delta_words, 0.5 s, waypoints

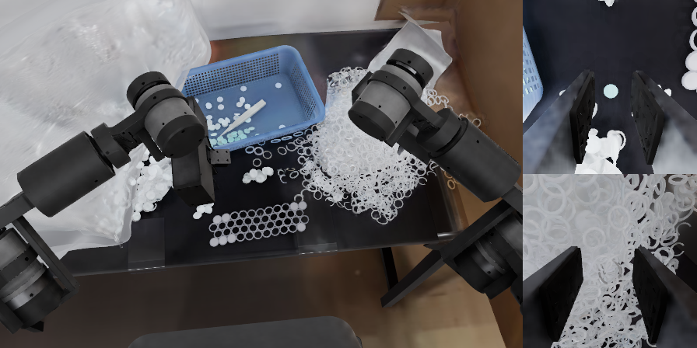R 242 791 448, 19 96 20, 73 0 -69, 32. L -94 829 389, 16 98 5, 13 3 -99, 22. Camera 868, 0 90 43, 100 0 0

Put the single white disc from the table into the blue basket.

R left 42 up 10 near 22 tipaway 1 ccw 10 tipleft 1 close 1 L right 1 down 20 away 4 tipaway 0 close 6
